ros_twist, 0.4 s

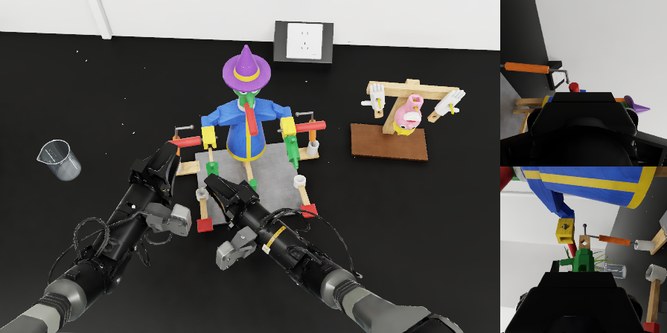R 478 44 144, 69 71 11, 12 4 -99, 26. L 516 115 187, 90 -44 2, -2 0 100, 31. Camera 135 -4 824, 49 -2 -87, -3 -100 1

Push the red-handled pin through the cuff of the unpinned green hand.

right_twist: {linear: {x: 0.001, y: -0.001, z: 0.001}, angular: {x: 0.00, y: 0.00, z: 0.00}}
right_gripper: {position: 0.000}
left_twist: {linear: {x: 0.034, y: -0.016, z: 0.001}, angular: {x: 0.00, y: -0.02, z: 0.00}}
left_gripper: {position: 0.030}
